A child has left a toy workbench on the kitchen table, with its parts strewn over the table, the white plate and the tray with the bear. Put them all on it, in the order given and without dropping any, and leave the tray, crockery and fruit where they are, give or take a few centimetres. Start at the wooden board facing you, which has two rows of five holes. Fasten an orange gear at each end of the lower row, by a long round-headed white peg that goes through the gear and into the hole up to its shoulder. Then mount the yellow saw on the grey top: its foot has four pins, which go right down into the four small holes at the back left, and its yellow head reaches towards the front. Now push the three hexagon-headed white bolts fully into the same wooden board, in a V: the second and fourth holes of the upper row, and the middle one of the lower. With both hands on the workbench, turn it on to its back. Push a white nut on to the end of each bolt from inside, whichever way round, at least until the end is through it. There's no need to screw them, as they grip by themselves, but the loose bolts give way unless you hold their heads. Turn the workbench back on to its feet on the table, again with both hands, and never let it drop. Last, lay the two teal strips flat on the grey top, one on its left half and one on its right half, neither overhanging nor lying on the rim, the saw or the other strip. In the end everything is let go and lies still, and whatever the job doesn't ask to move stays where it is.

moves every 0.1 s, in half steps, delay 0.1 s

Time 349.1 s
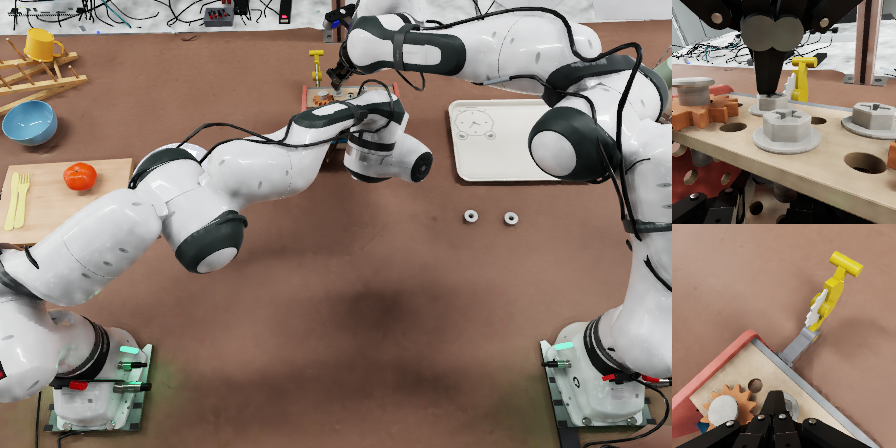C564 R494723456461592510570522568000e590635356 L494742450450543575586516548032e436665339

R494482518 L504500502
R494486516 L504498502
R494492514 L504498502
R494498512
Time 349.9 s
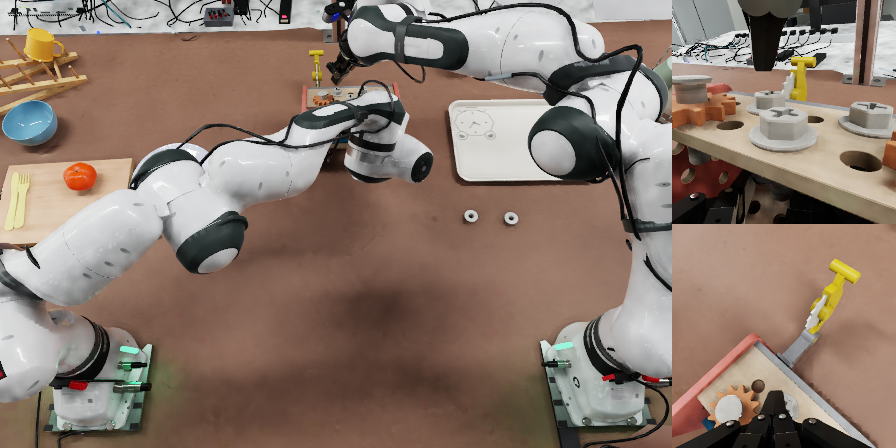C564 R495720457462592509570523568000e590635356 L494742451451543575586515548032e436666339

R494498512
R494498508
R496496502
R498496498
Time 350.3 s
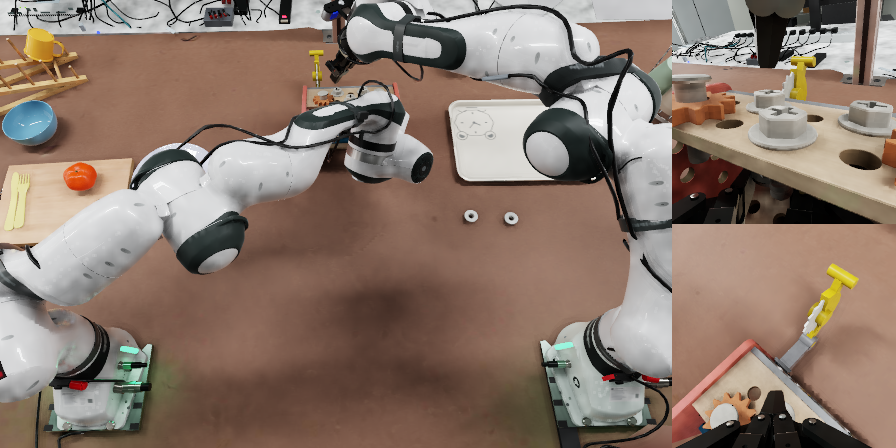C564 R494720459461592509570523568000e590638358 L494742451451543575586515548032e436666339

R500498496
R500498496
R500500494
R500500496
R502500496
R504500498
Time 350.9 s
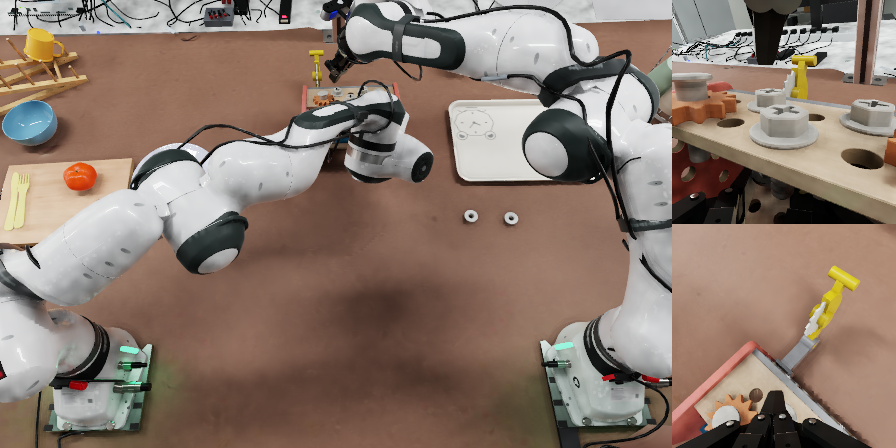C564 R493720459461592509570523568000e589638358 L494742450450544575586515548032e436666339

R504500498
R504498498
hold
R502498496
R502498496
R502498496
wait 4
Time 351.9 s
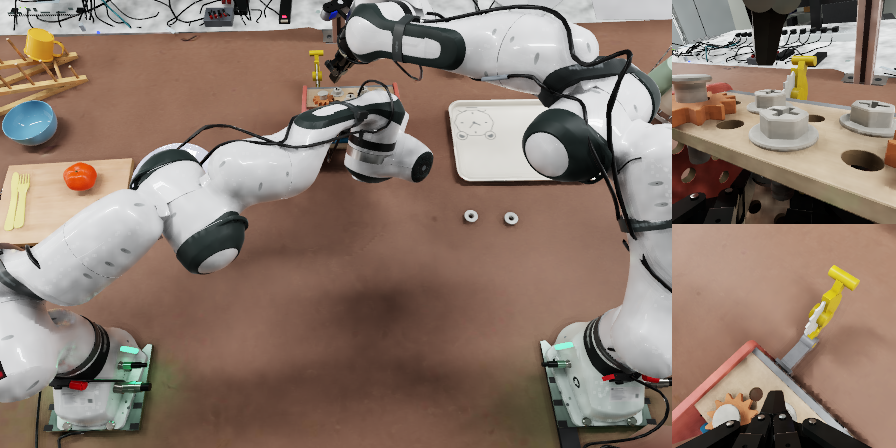C564 R494720458461592509570523568000e589638357 L494742451450543575586515548032e436666339

hold
hold
hold
hold
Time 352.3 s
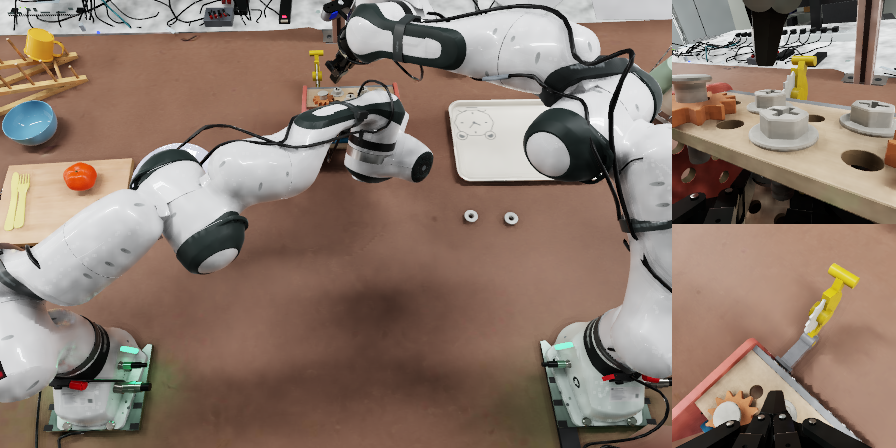C564 R494720458462592509570522568000e589637357 L494742451450543575586515548032e436666339

R498510500
R498520496
R498528494
R498530492
R498528490
R496526490
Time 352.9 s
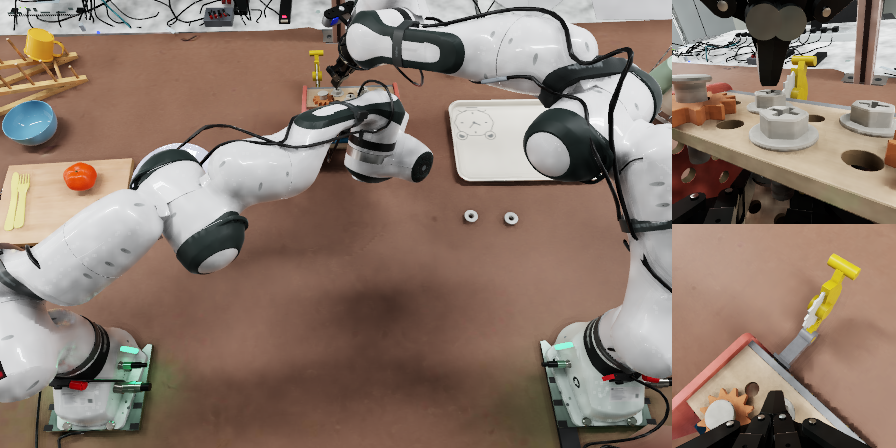C564 R495723457462592509570522568000e589637357 L494742451450543575586515548032e436666339

R498526488
R500530482
R500534480
R500534480
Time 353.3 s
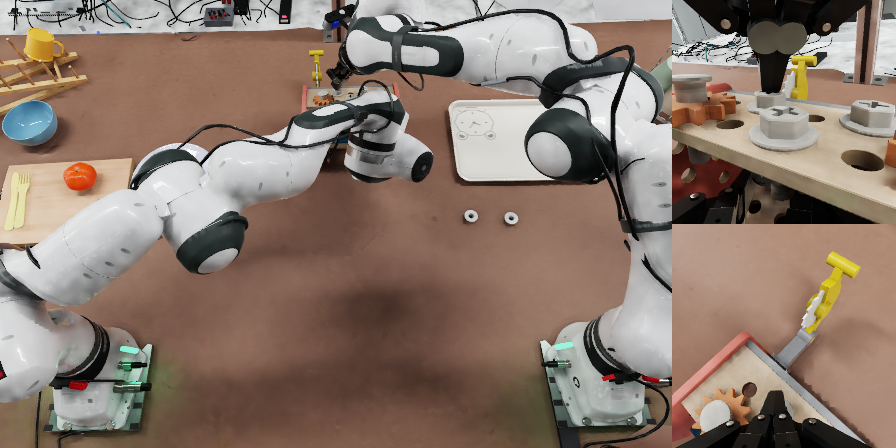C564 R495724457462592511571521568000e590636357 L494742451450543575586515548032e436666339

R502540476
R502544474494496500500
R504550470494496498500
R504554468494496498500
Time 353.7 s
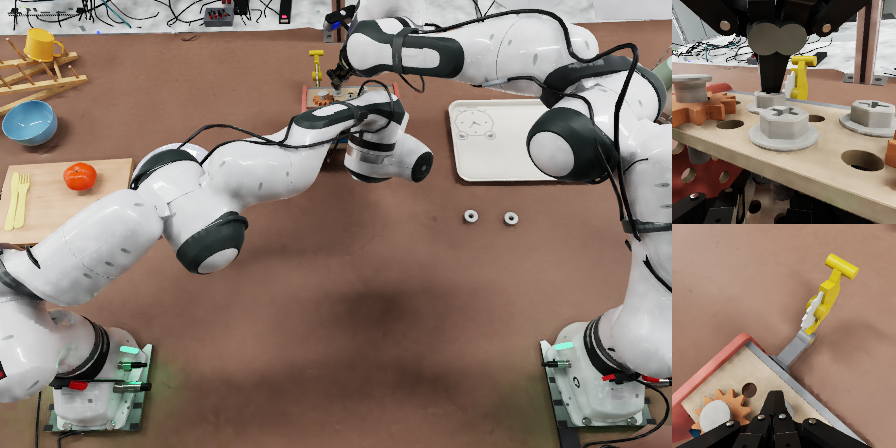C564 R495724457461591512571521567000e590635356 L494742451450543575586515548032e436666339

R504556466492496498500
R504556466492496498500
R504556466492496498500
R504556466492496498500
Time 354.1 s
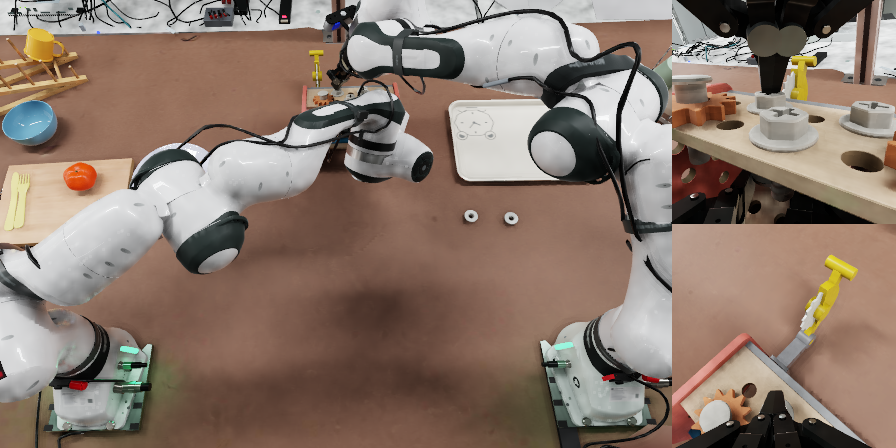C564 R495724457461591514571521567000e590635356 L494742451450544575586515548032e436666339

R504556466490494498500
R504556466490494498500
R504556466490494498500
R504556466490494498500
R504556466490494498500
R504556466490494498500 L498498502
R504556466490494498500 L496494504500500502490
R504556466490494498500 L496490504
R504556466490494498500 L496490504
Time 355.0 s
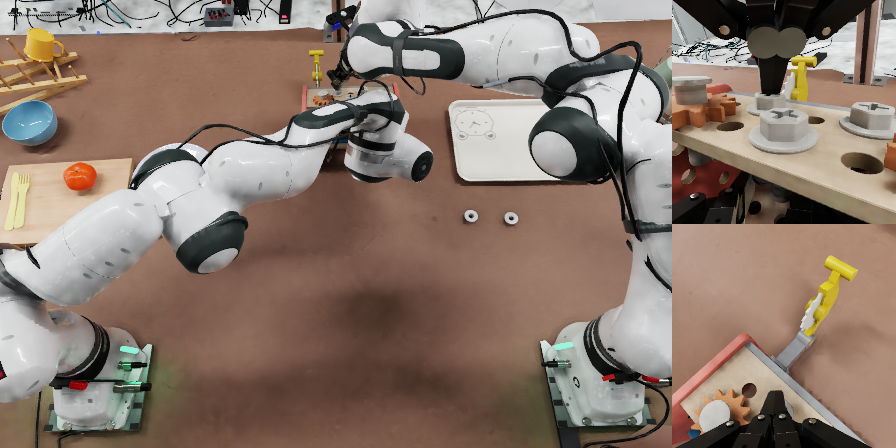C564 R495724457461591514571520567000e590634356 L494742451450543575586516548032e436666339

R504556466490494498500 L498492502
R504556466490494498500 L498496502
R504556466490494498500
R504556466490494498500
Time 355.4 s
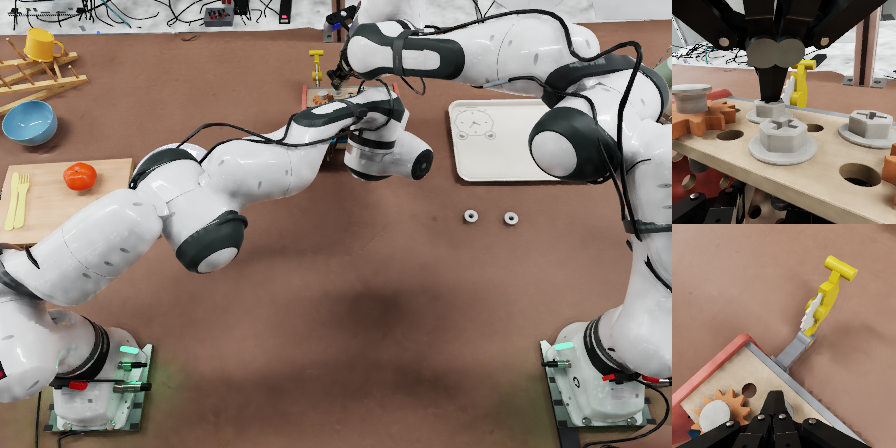C564 R495724457461591514571520567000e590634356 L494741451450543575586516548032e436665339

R504556466490494498500
R504556466490494498500
R504556466490494498500
R504556466490494498500
R504556466490494498500
R504556466490494498500
R504546472490494498500 L500504496
R502536476490494498500 L504508494502498498490
R502528480490494498500 L504508494
R500518484490494496500 L504508494
R500510488490494496500 L504508494
R498500492490494498500 L504508494
R496494500492496498500 L504508494
R494490506494496500500 L504508496
R494486512 L504506496
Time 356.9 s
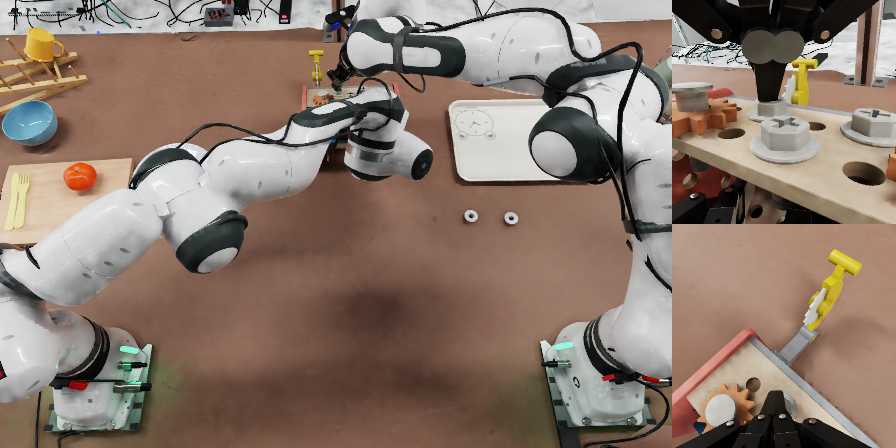C564 R495724455462592511570521568000e590634356 L494741451450543575586516548032e436665339

R494484518 L504504498
R494482520
R492482520 L502498504
R492486520 L502498504
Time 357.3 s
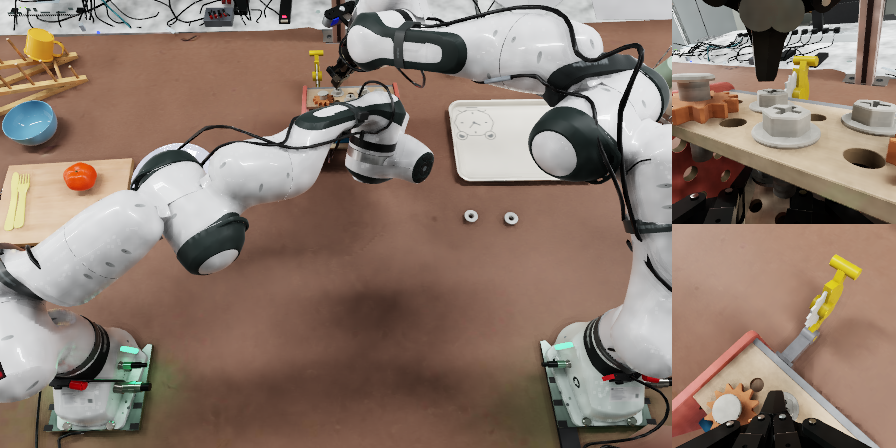C564 R495721456462592510570522568000e590634356 L494742450450543575586515549032e436666338

R492494518
R494500516
R494504514
R494506514
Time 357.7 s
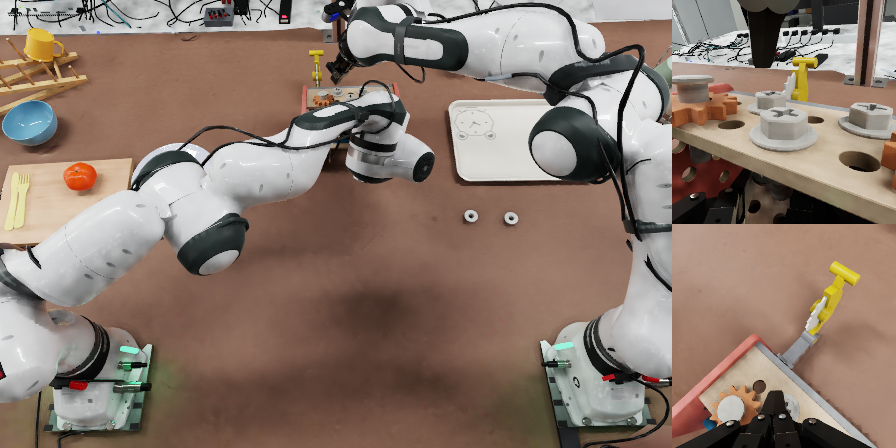C564 R494719456462592510570522568000e590634356 L495742450450543575586515549032e436667338

R492504516
R492498516
R490492512
R492488504
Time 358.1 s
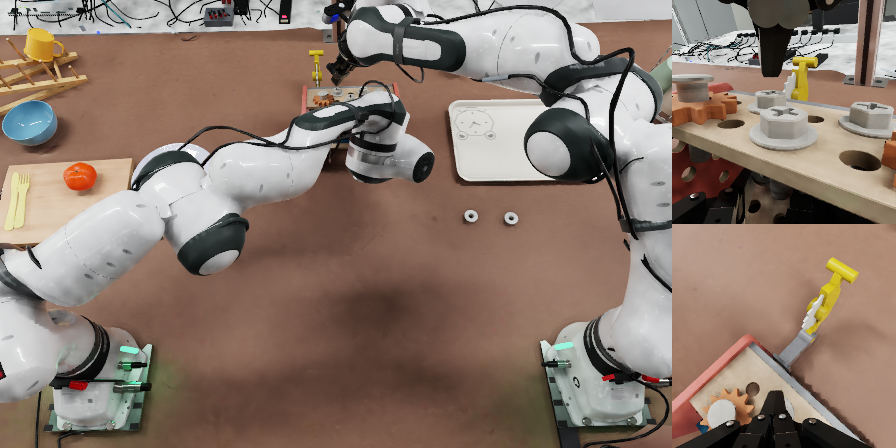C564 R495721458462592509570522568000e590637357 L494742450450543575586515549032e436667338

R494488500
R498492496
R500498496
R502500496
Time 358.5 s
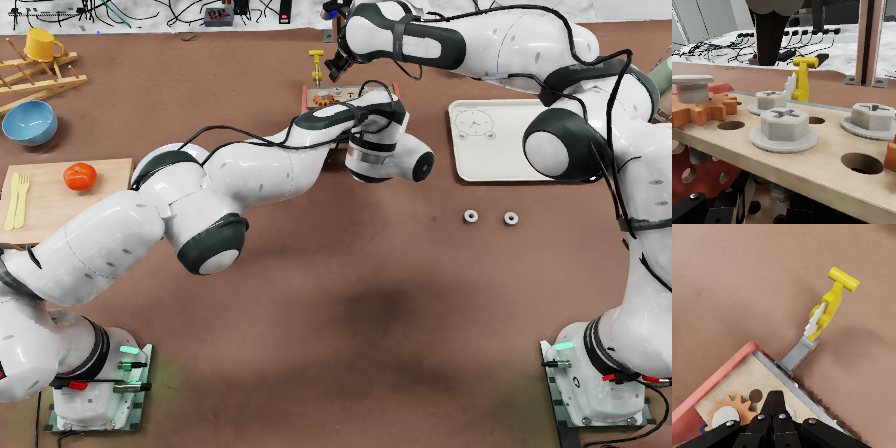C564 R493719459461592509570523568000e590638358 L494742451450543575586515549032e436667339

R504502496
R504502496
R504502496
R504502496
R504502496
R504502496
R504500496
R502498498
R502496498
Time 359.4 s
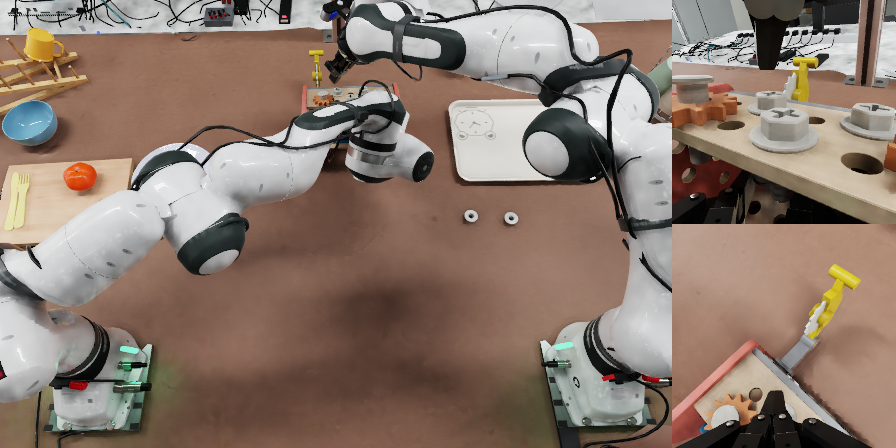C564 R493720458461592509569523568000e590638358 L494742451450543575586515549032e436667339

R502496498
R502496498
hold
hold
hold
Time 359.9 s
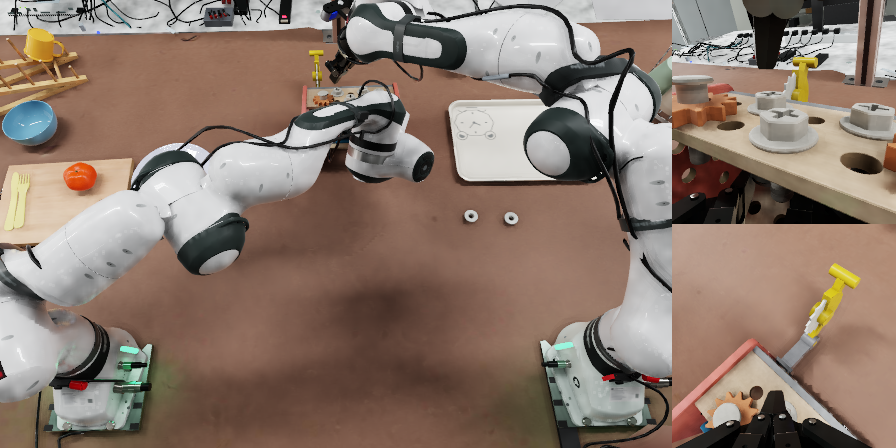C564 R494720458461592509569523568000e590637358 L494742451450543575586515549032e436667339

hold
hold
hold
R498510500
R498520496
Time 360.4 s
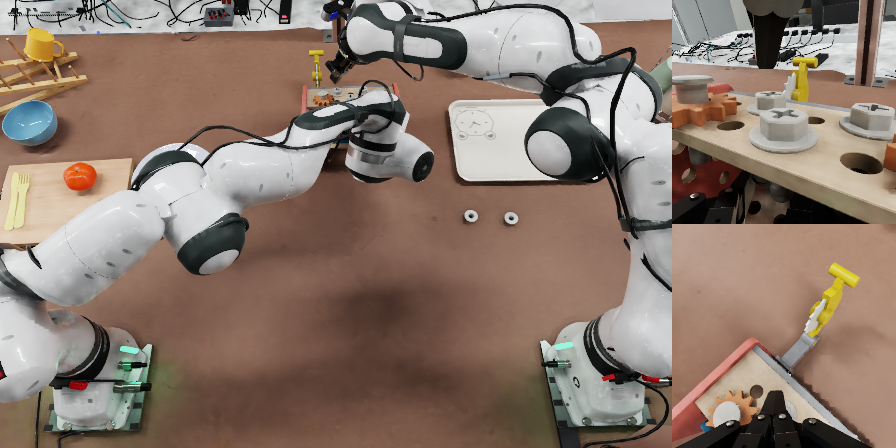C564 R494720458461592509570523568000e590637357 L494742451450543575586515549032e436667339

R498526492
R498530490
R498528490
R498526488
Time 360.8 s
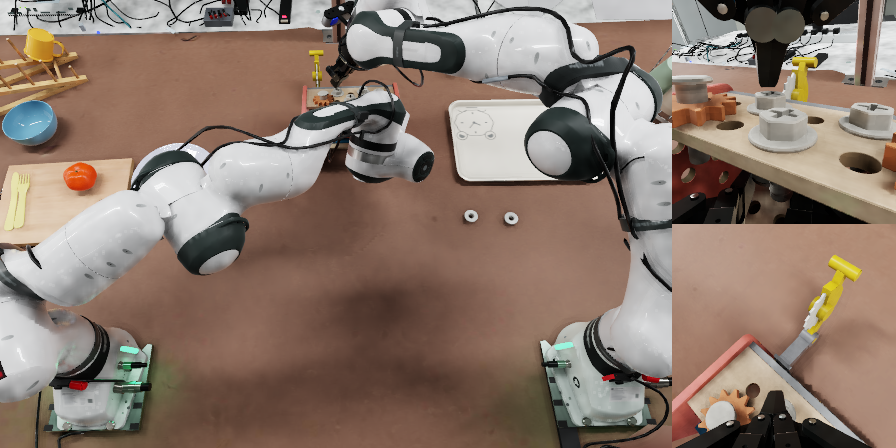C564 R494723457462592509570523568000e590637357 L494742451450543575586515549032e436667339

R500526486
R502530482
R504534478
R504534478
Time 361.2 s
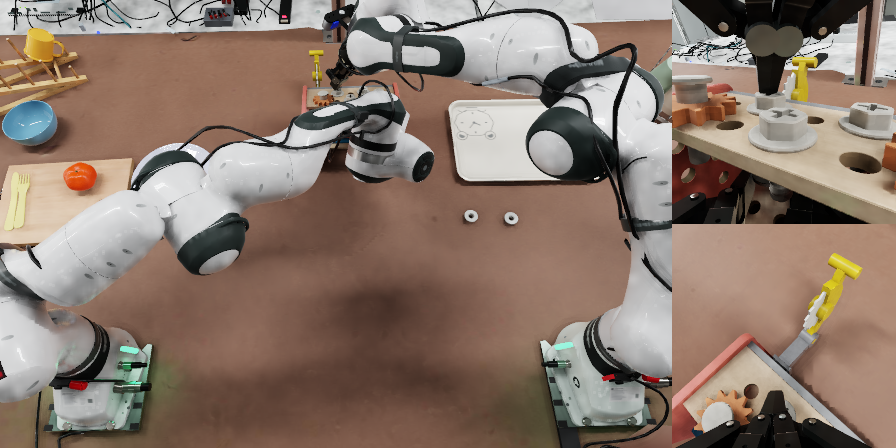C564 R494724457461591511570522568000e590636357 L494742451450543575586515549032e436667339

R506540476
R506544472494496496500
R508550470494496496500
R508554468494496496500
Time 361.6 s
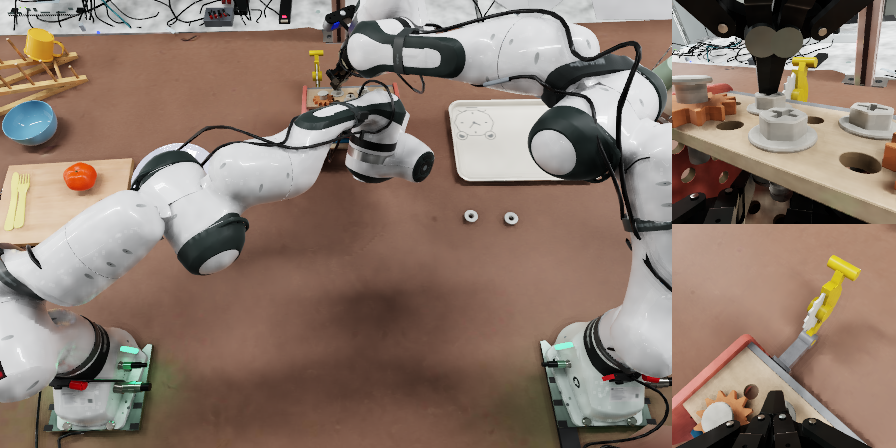C564 R494724457460591512571522567000e590635357 L494742451450543575586515549032e436667339

R508556466492496496500
R508556466492496496500
R508556466492496496500
R508556466490496496500
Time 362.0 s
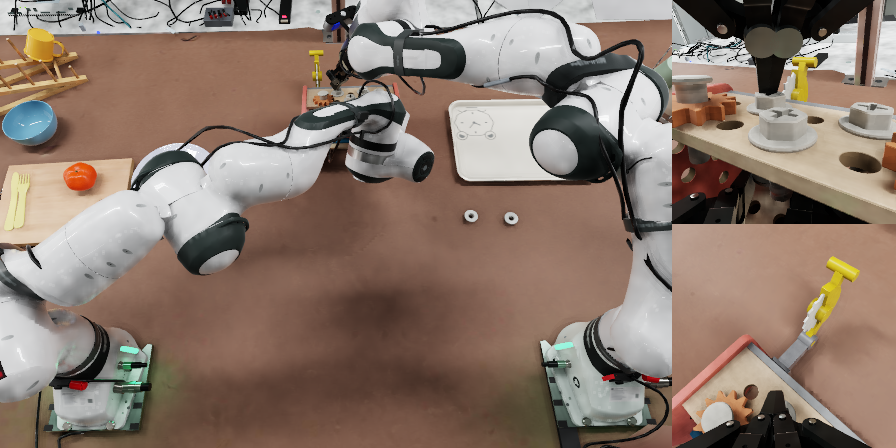C564 R494724457460591514571521567000e590635356 L494742451450543575586515549032e436667339

R508556466490494496500
R508556466490494494500
R508556466490494494500
R508556466490494494500
R508556466490494494500
R508556466490494494500 L500496502
R508556466490494494500 L502492504
R508556466490494494500 L502488506502500502490
R508556466490494494500 L502488504
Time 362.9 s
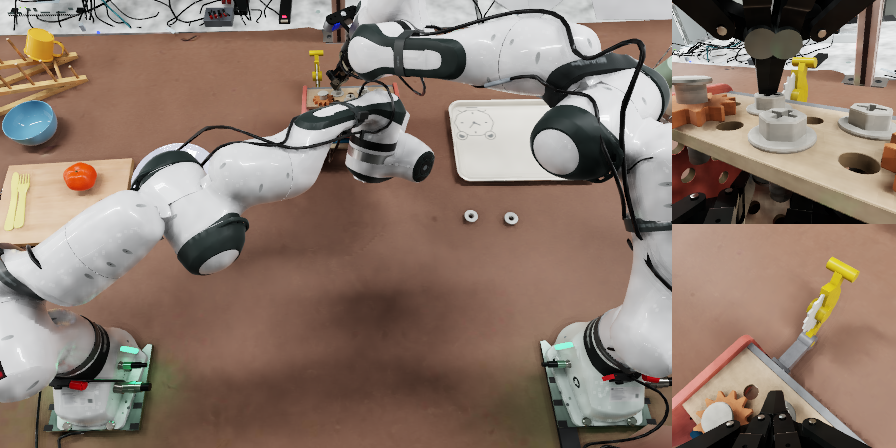C564 R494724457460590514571521567000e591634356 L495742451450543575586515549032e436667339

R508556466490494494500 L500490504
R508556466490494494500 L498494502
R508556466490494494500 L496496502
R508556466490494494500 L496496502
R508556466490494494500 L496496502
R508556466490494494500 L498496502
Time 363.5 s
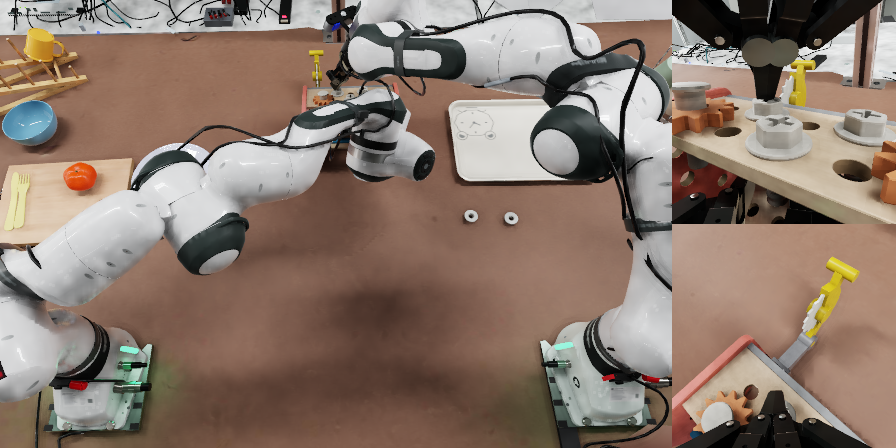C564 R494724457460590514571521567000e591634356 L495741451450543575586515549032e436667339

R508556466490494494500 L498496502
R508556466490494494500
R508556466490494494500
R508556466490494494500
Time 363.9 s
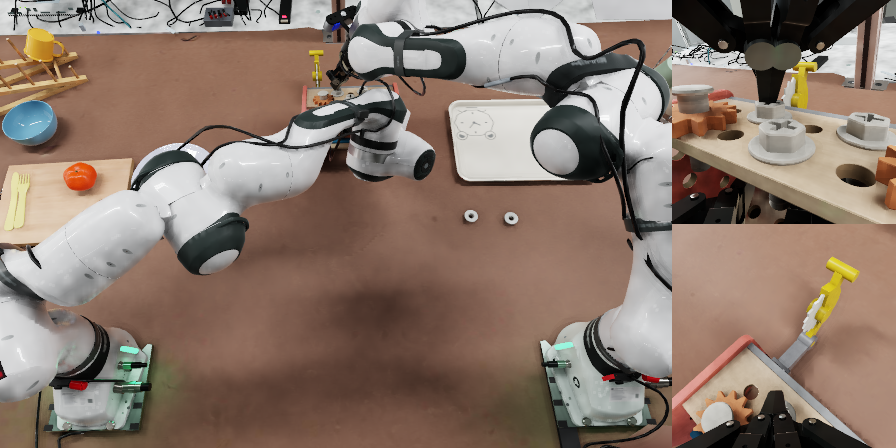C564 R494724457460590514571521567000e591634356 L494740451450542575586515549032e436667339

R508546472490494494500
R506536478490494494500
R504526482490494494500
R502516488490494494500
R500506492490494494500
R498496500490496496500
R496492504486496502500
R492490510480498510500
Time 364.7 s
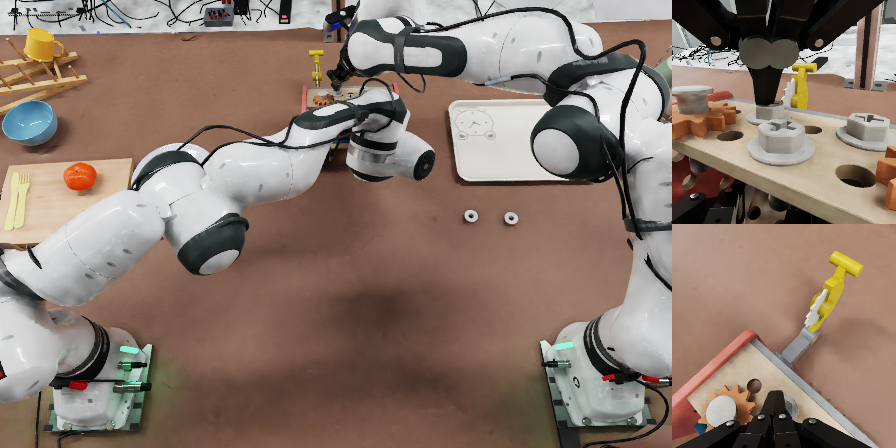C564 R495724456461591511570522568000e591635357 L494740451449542575586515549032e436667339

R488492512470498522500
R482494512462500532500
R480504512466498532500
R478510512474496528500
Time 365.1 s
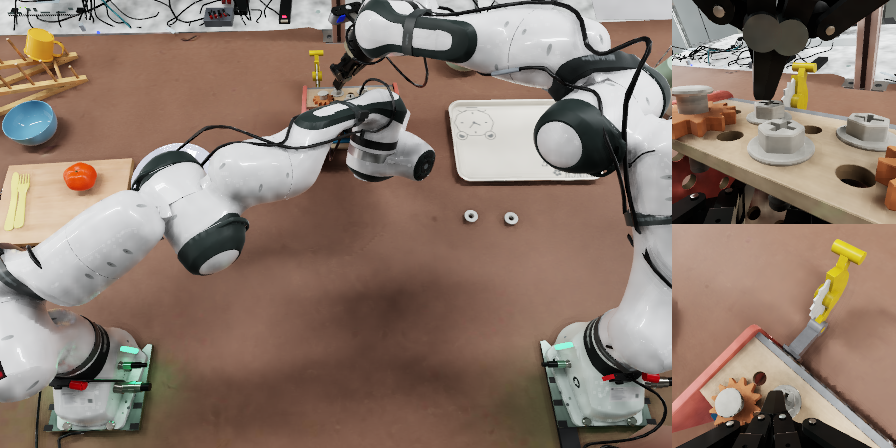C564 R496722455457590501570532564000e593636359 L494740451449542575586515549032e436667339

R476518506484496522500
R472520500490496516500
R476524492494494512500
R480528488496494510500
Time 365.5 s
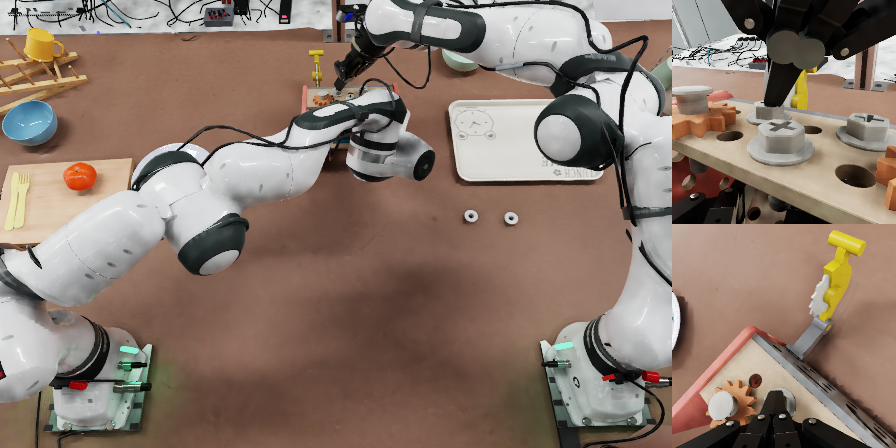C564 R496724456450586493567544560000e596641363 L494740451449542575586515549032e436667339

R482534486496494510500
R484534486494496510500
R486540484494496508500
R488544482494496506500
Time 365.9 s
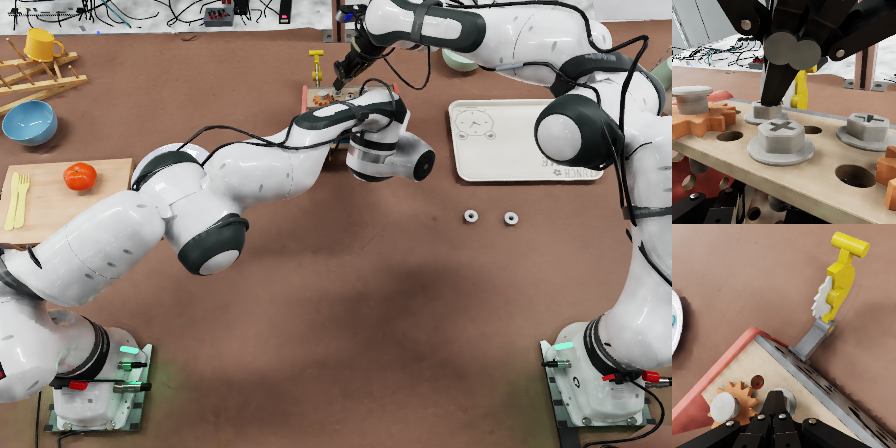C564 R496724456449586493566544560000e596641363 L494740451449542575586515549032e436667339

R490550478494494506500
R492554476494494506500
R492558474494494506500
R492558474494496506500
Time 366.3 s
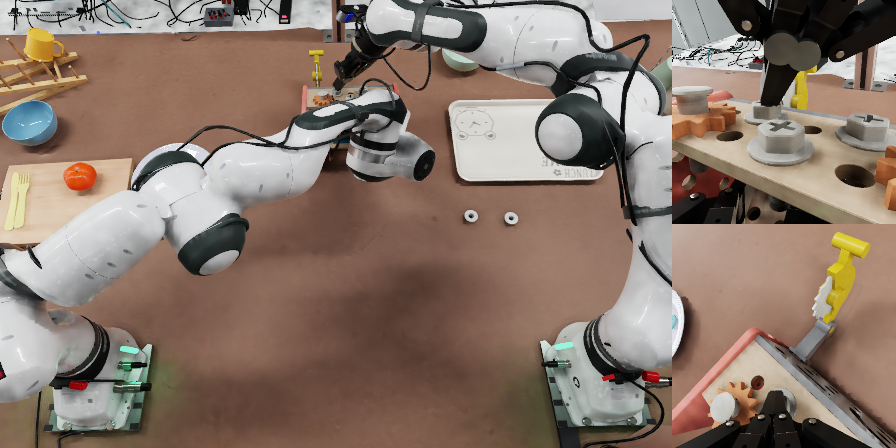C564 R495724456448585493566545560000e596641363 L494740451449542575586515549032e436667339

R492558474494496504500
R494558474494494502500
R494556474494494502500
R494556474494494502500
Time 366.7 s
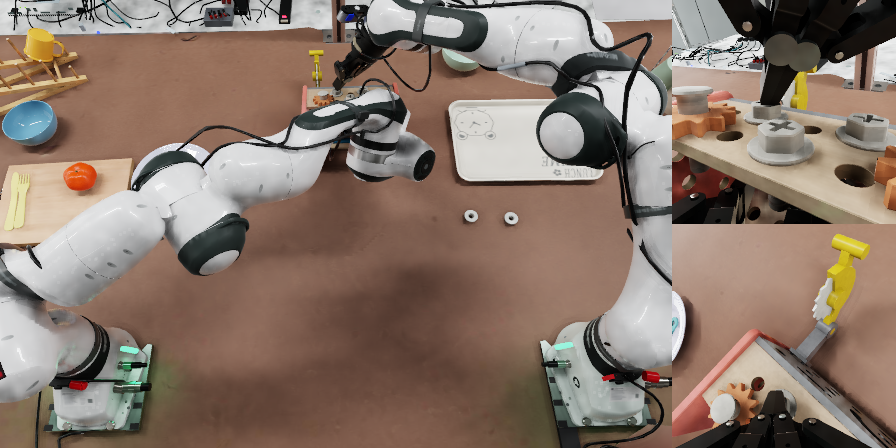C564 R495724456447585494566546560000e597641363 L494740451449542575586515549032e436667339

R494556474494494502500
R494556474494494502500
R494556474494494502500
R494556474494494502500 L506502492498502500490
R494556474494494502500 L510504486
R494556474494494502500 L512504478
R494556474494494502500 L512506474
R494556474494494502500 L506508480
R494556474494494502500 L498508488
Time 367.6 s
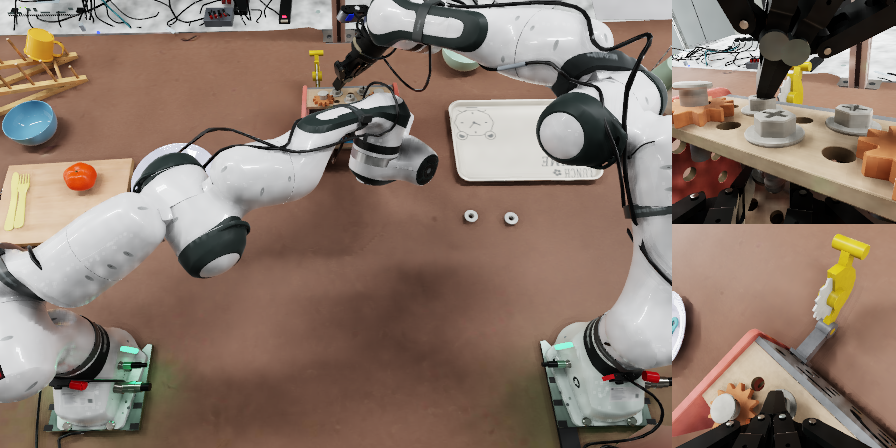C564 R495724456447585494566546560000e597641363 L497740449451542576587515547032e437667337

R494556474494494502500 L488510498
R494556474494494502500 L482510506
R494556474494494502500 L482510508
R494556474494494502500 L480510512
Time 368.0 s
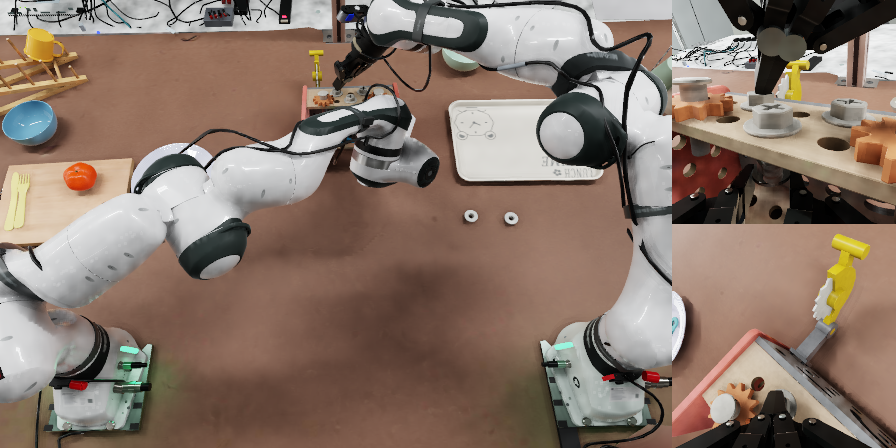C564 R495724456447585494566546560000e597641363 L497741449451542576587516547032e437667337

R494556474494494502500 L480512514
R494556474494494502500 L482512514
R494556474494494502500 L486510512
R494556474494494502500 L490510508
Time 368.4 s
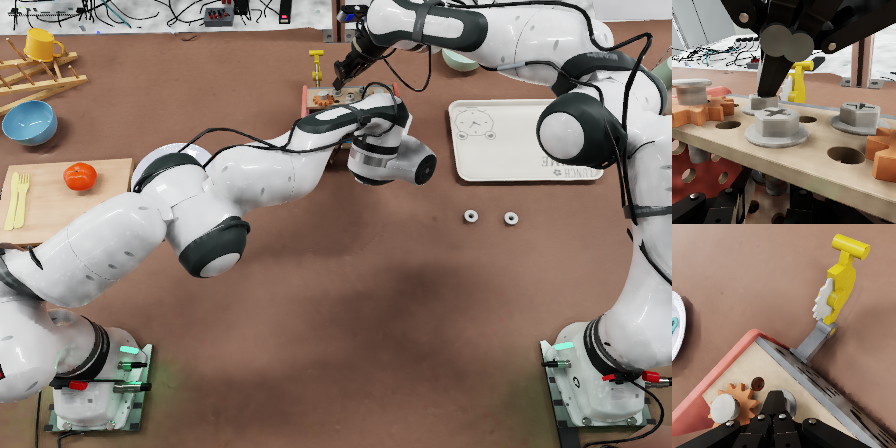C564 R495724456447585494566546560000e597641363 L496741450450542576586516548032e437667338

R494556474494494502500 L494508504
R494556474494494502500 L496508502
R494556474494494502500 L496508502
R494556474494494502500 L496506502
R494556474494494502500 L496506502
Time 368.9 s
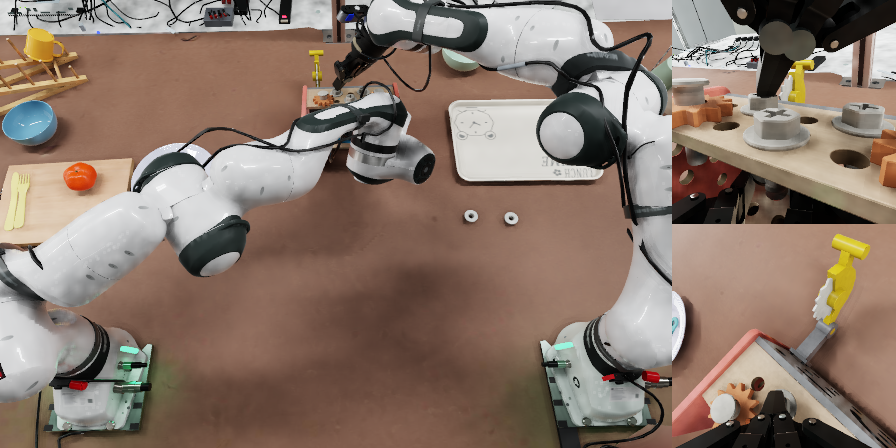C564 R495724456447585494566546560000e597641363 L495742451450542576586516548032e436668338

R494556474494494502500 L496504500
R494556474494494502500 L498502498
R494556474494494502500 L498502496
R494556474494494502500 L500502494
